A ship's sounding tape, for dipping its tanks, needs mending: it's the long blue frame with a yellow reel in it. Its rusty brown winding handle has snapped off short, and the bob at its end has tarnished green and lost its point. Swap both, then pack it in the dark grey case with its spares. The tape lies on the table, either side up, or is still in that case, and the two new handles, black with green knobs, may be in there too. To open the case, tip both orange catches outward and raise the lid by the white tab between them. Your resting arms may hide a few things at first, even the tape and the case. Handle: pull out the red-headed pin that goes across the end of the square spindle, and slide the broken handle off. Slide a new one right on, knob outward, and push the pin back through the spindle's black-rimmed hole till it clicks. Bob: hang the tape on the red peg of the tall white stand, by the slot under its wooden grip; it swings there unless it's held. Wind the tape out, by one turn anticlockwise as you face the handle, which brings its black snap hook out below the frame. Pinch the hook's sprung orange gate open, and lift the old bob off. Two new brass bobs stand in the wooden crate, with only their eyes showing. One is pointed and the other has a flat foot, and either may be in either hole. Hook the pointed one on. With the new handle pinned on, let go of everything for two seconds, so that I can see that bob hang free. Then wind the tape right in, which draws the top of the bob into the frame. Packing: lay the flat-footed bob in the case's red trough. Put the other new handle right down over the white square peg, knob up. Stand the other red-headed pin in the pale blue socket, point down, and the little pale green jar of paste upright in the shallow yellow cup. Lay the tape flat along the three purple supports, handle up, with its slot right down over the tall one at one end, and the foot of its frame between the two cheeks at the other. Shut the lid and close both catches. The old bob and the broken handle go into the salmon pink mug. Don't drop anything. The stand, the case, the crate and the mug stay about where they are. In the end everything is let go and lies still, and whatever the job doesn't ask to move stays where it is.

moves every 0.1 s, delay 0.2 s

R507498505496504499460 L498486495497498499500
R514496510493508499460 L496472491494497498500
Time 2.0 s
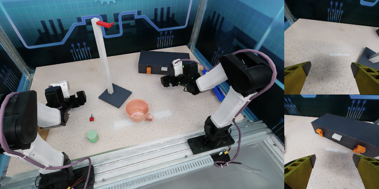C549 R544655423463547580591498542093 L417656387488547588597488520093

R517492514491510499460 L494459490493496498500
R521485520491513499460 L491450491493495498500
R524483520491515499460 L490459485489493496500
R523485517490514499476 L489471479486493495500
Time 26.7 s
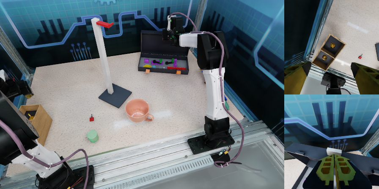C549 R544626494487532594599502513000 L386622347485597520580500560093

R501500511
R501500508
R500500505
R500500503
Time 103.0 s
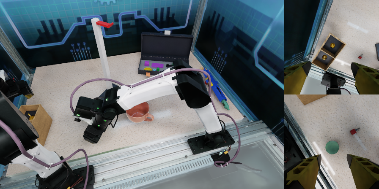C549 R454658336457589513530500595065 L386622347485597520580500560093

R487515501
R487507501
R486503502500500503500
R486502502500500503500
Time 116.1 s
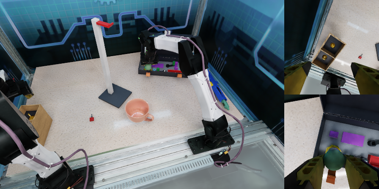C549 R514661456494589545599501511043 L386622347485597520580500560093

R500509499
R500509499
R500509499
R500508499
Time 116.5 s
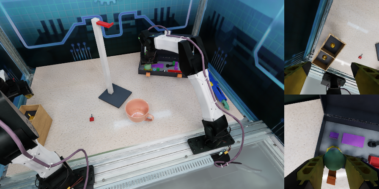C549 R514661457494589546599501511043 L386622347485597520580500560093

R500507499
R500504499
hold
hold
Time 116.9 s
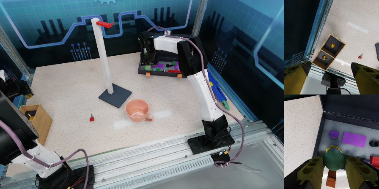C549 R514663456494589545599501511043 L386622347485597520580500560093

hold
R500501500
R500502500
R500504500
R500506500
R500508499
R500508500
R499508500
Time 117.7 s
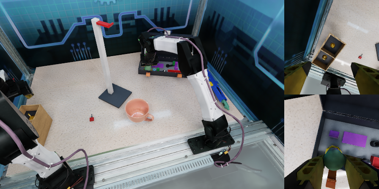C549 R514664456494589545599500511043 L386622347485597520580500560093

R499507501
R499506500
R500505500
R500504500
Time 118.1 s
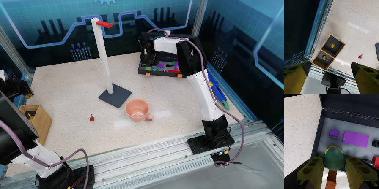C549 R514665456494589545599501511043 L386622347485597520580500560093

R500503500
R500503500
R500503499
R500503499
R500502500
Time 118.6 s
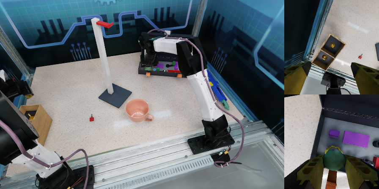C549 R514666456494589545599501511043 L386622347485597520580500560093

hold
hold
hold
hold
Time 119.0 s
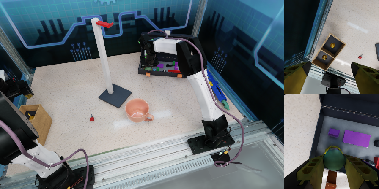C549 R514667456495589544599500511043 L386622347485597520580500560093

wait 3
R499498500
hold
R499499500500500500514
R499498500500500500512
R499499500500500500511
hold
hold
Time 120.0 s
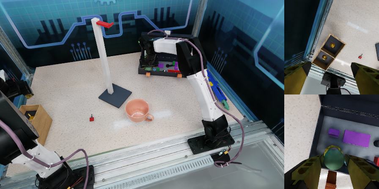C549 R514667456495589544599500511055 L386622347485597520580500560093

hold
hold
hold
hold
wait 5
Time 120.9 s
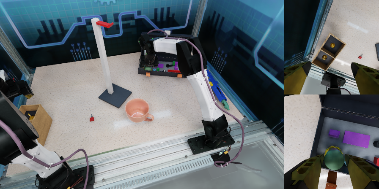C549 R514666456494589545599500511055 L386622347485597520580500560093

R500494499
R500487499
R500479498
R502476496
R499472484499499499500
R496468473500499499500
